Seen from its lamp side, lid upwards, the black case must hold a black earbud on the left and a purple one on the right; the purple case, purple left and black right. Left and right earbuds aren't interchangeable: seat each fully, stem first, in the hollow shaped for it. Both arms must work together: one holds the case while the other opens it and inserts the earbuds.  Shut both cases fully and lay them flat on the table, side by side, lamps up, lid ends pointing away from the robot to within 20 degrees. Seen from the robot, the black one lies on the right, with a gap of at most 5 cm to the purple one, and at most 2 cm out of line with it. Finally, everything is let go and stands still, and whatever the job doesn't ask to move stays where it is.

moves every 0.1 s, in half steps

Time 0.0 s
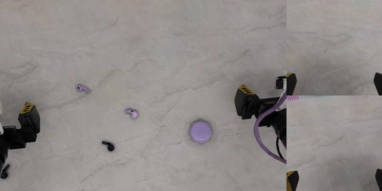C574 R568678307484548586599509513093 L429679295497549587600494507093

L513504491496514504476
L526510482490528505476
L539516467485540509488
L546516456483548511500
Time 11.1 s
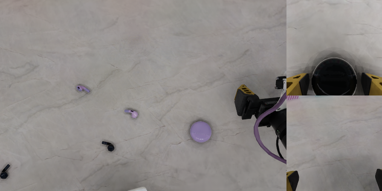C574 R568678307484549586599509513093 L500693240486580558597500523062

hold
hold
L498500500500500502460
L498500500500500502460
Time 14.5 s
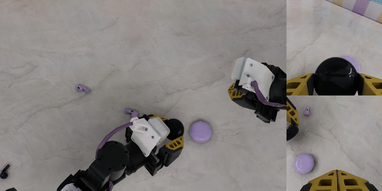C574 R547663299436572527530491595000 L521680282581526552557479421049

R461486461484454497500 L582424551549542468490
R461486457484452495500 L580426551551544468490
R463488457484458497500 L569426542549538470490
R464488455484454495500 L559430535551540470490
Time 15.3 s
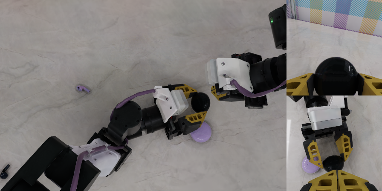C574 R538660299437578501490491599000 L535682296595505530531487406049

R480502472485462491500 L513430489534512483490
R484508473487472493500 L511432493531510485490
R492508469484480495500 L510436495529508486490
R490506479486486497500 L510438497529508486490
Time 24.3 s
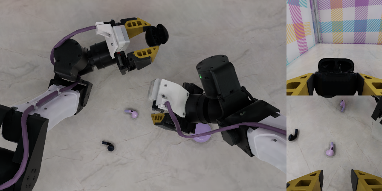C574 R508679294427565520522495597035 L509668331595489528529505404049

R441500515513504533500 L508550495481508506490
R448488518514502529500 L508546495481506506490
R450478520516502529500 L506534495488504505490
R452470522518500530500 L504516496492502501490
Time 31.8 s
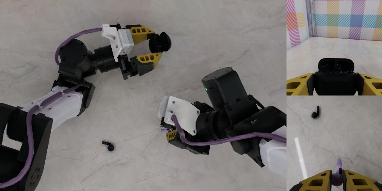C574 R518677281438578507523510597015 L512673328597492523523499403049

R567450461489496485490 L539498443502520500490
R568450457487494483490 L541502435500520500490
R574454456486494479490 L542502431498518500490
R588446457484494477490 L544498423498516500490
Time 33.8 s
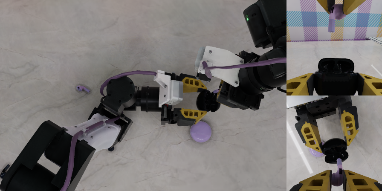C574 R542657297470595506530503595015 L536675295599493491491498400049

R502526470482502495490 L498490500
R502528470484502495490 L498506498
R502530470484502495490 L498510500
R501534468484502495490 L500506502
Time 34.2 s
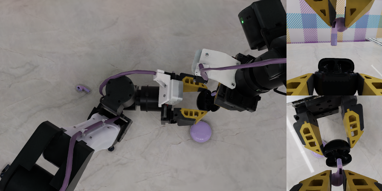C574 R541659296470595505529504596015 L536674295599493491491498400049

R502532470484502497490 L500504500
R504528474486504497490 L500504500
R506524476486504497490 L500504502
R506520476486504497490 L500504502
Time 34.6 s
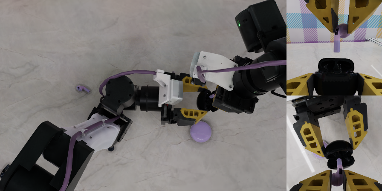C574 R540660295470595504529505596015 L536674295599493491491498400049

R506520476486504497490
R506520476486502497490
R506520476486502497490
R506516476488502497490
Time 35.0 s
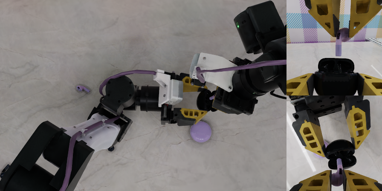C574 R541662294471596502530507595015 L536674295599493491491498400049

R505510482490502497490
R503504486494500500490
R503500490
R503500490
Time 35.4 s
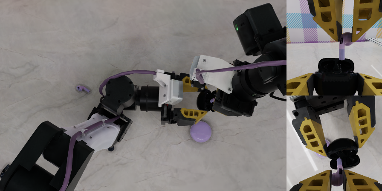C574 R541663294472596501531508595015 L536674295599493491491498400049

R503500490
R501500492
R500500494
hold
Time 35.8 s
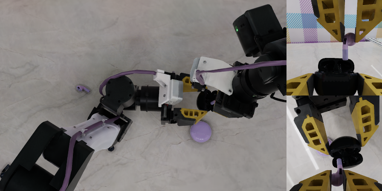C574 R541663293472596499531510595015 L536674295599493491491498400049

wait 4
R498506502
R496512504
R495518508
R495516512
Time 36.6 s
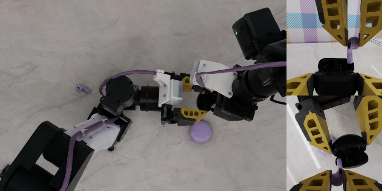C574 R542664291473596497531512594015 L536674295599493491491498400049

R491518513
R489518517506500500490
R484516519506500502490
R482514519508500503490
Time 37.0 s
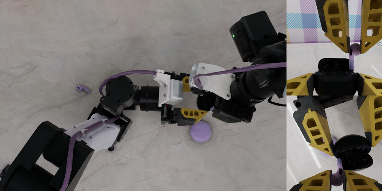C574 R541666291473596496530513595015 L536674295599493491491498400049

R484512519508502503490
R488508519508502503490
R488504519508502503490
R488504519508502503490
R491504517508502503490
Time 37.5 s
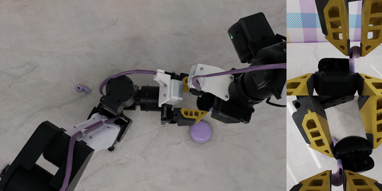C574 R541667290473596496530513595015 L536674295599493491490498400049

R491504517508502503490
R491502517506502500490
R493500515
R495500512
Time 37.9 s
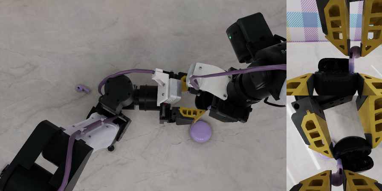C574 R540668291472596497531511594015 L535674296599493491491497400049

R497500510 L502496496
R497500510 L502496496
R497498508 L502496496
R497498508 L502494496
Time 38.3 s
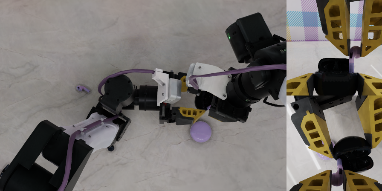C574 R540668291472596497531512594015 L535675296599493492491497400049

R497496508 L502494496
R497496508 L502494496
R500496506 L502494496
L502494496
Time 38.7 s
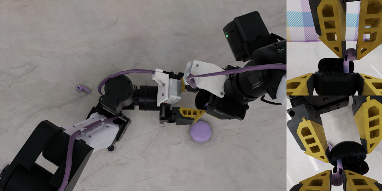C574 R539668293472596500531509595015 L535675295599493491491497400049

R504496496 L502496498
R506494495
R506494495
R506494495
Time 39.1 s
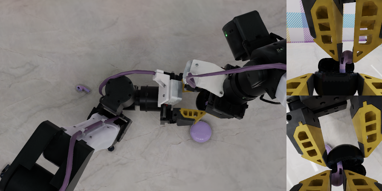C574 R539668294472596500531509595015 L536674295599493491491498400049

R507496493
R507496493
R507498493
R507498493
R504496494
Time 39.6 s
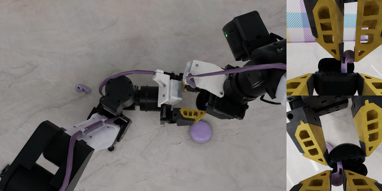C574 R539668293472596499531510595015 L536674295599493491491498400049

R502496496
R502496498
hold
hold
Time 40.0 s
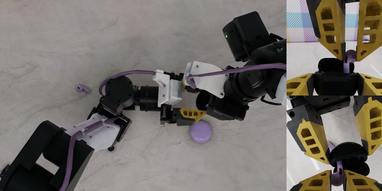C574 R539668293473596498531511595015 L536674295599493491491498400049

hold
R494496505502498502490
R489496511504498504490
R487496515503498510490
R485498515503498516490
R483498517502498520490
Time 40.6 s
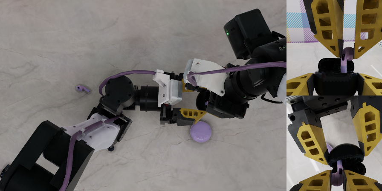C574 R539667293470596499531511594015 L536674295599493491491498400049

R482498521504496524490
R484502519506496523490
R489504517506498523490
R487506515507496517490
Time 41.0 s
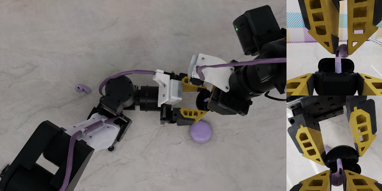C574 R539666295464593500532512594015 L536674295599493491491498400049

R485510509505496512490
R484514505505496510490
R484516501503496510490
R486518497503496508490
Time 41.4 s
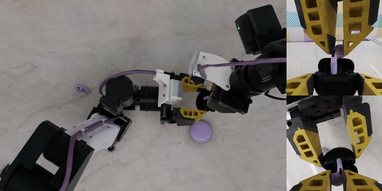C574 R539667296463593501532512594015 L536675295599493491491497400049

R486518495503496508490
R487518491501496508490 L500496500
R487520489501496508490 L500494500
R489520487499496508490 L500494498
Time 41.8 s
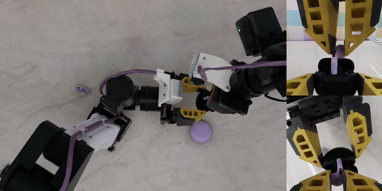C574 R539667296462593503532510594015 L536675295599494491491496401049

R489522487499496508490 L498494500
R489520489497496508490 L498494500
R489520489497496508490 L498494500
R489520489498496506490 L500494498
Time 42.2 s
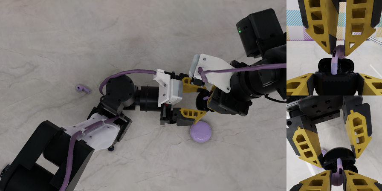C574 R539667296462592504532509594015 L536675295599494491491496401049

R489520489498496506490 L500494498
R489520487496496506490 L500494500
R489520489496496506490 L500494500
R491518487494496503490 L502494498
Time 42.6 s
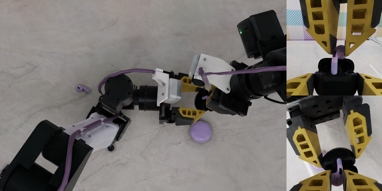C574 R538667296460591505531509595015 L535675296599494491491496401049

R493518487494496502490 L504494498
R495518486494496502490 L504492496
R495516486494496502490 L504492496
R495516486494496500490 L504492498
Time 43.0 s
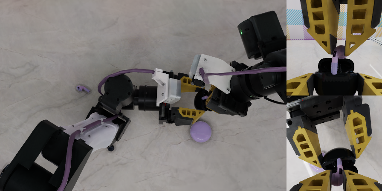C574 R538668296459591505531509595015 L535675296599494491491495401049

R495516488494496500490 L504492498
R495514488494496500490 L504492498
R495514488494496500490 L504492498
R495516488492496499490 L504492498
R495514488492496499490 L504492498
R495514488492496499490 L504492498
R495514488492496499490 L504492498
R495514488492498499490 L504492498
R495514488492498499490 L504494498
R503506482492496499490 L502494498
R510496479490496499490 L502494498
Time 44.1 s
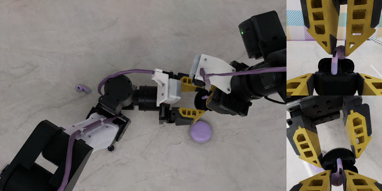C574 R538667296458591505530508595015 L535675296599493492491497400049

R520490480488498495490 L502494498
R528486480489500493490
R522484482491500487490
R515484485494500481490 L493504507
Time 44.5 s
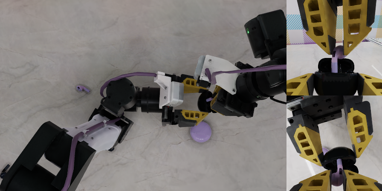C574 R540666295459591503530511595015 L536674294599491491491500400049

R509482489494500477490 L491508509
R507482491496500474490 L493510509494500505490
R508486495496500478490 L493514509492500505490
R512490501497504484490 L493518507489500507490
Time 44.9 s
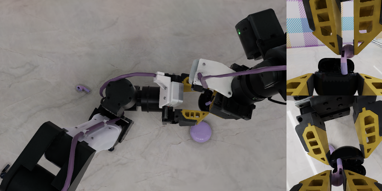C574 R539664292465594500527510596015 L536672294599490490491503400049

R516494505499506488490 L493518507489500507490
R513494509499506488490 L496520504489502507490
R513494511501506490490 L496518502491502507490
R511494511501506490490 L496514502494502505490
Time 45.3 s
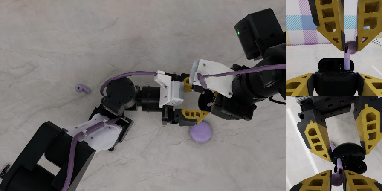C574 R540664292467595499528510595015 L536673295599492491491499400049

R507494511501506492490 L496510500
R505496506500504494490 L498506500
R504498502
hold
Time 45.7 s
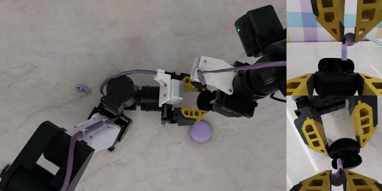C574 R541663293470595500530509595015 L536674295599493491491497400049

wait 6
R498508502
R498514500
R500520500
R500522500
R498526500
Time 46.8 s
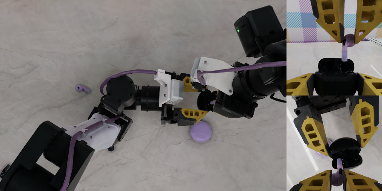C574 R541663293471596500531509595015 L536674295599493490490497401049

R496530500
R492530499
R490528501
R492524501
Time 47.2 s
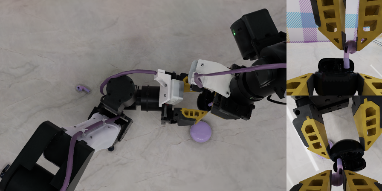C574 R540665292471596499530510595015 L536674295599493490490498401049

R496520502
R498520500
R500518500
R500518500
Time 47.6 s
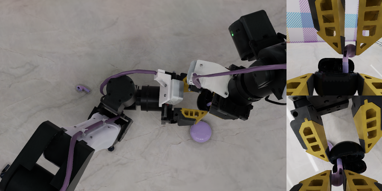C574 R540667293471596500530510595015 L536674295599493490490498401049

R500512502
R500508502
R500504502
hold
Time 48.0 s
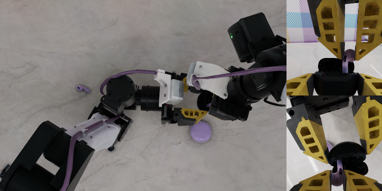C574 R540668293471596500530509595015 L536674295599493490490498401049

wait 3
R500500500
R500500502
R496498506502500502490
R491496509504500504490
R489496511503500508490
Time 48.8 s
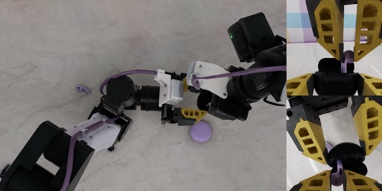C574 R540668293470596501530509595015 L536674295599493490490498400049

R487494513503500512490
R487494513503498514490
R487494513503498516490
R491496511503498516490
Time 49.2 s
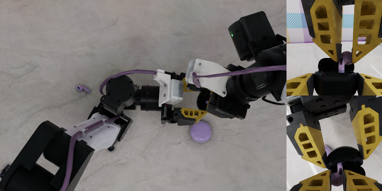C574 R539668294467594501530509595015 L536674295599493491490498400049

R495496512503500516490
R495496510503498512490
R495496510503498510490
R493496507503496508490
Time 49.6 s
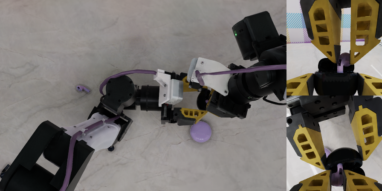C574 R538668294464593501531511594015 L536674295599493491490498400049

R493498507503496506490
R494500505503496506490
R492504505503496506490
R492506503503496506490
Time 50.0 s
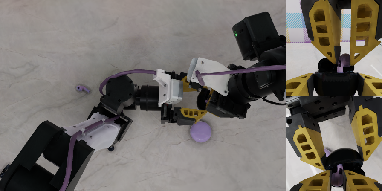C574 R538669295463593502531511594015 L536674295599493491491498400049

R494508500502496504490
R496508496
R500508494
R500504496
